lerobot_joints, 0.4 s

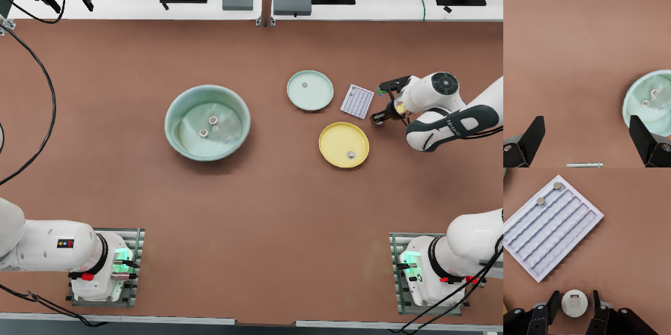R joints -16 22 18 -143 -39 178 20, 502 -435 17, 23 9 -97, 31 -95 -1, 47. L joints 2 8 0 -88 -3 97 0, 612 523 417, 3 -5 -100, 1 -100 5, 89. Camera -55 37 1038, 33 1 -94, 1 -100 -1
{"right_j1.pos": -15.9, "right_j2.pos": 22.4, "right_j3.pos": 17.6, "right_j4.pos": -143.0, "right_j5.pos": -39.1, "right_j6.pos": 177.6, "right_j7.pos": 20.3, "right_grip.pos": 53, "left_j1.pos": 1.7, "left_j2.pos": 7.9, "left_j3.pos": 0.2, "left_j4.pos": -88.3, "left_j5.pos": -2.9, "left_j6.pos": 97.2, "left_j7.pos": 0.3, "left_grip.pos": 100}

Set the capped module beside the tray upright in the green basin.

{"right_j1.pos": -11.6, "right_j2.pos": 21.6, "right_j3.pos": 12.8, "right_j4.pos": -144.4, "right_j5.pos": -41.0, "right_j6.pos": 180.9, "right_j7.pos": 22.5, "right_grip.pos": 52, "left_j1.pos": 1.7, "left_j2.pos": 7.9, "left_j3.pos": 0.2, "left_j4.pos": -88.3, "left_j5.pos": -2.9, "left_j6.pos": 97.2, "left_j7.pos": 0.3, "left_grip.pos": 100}
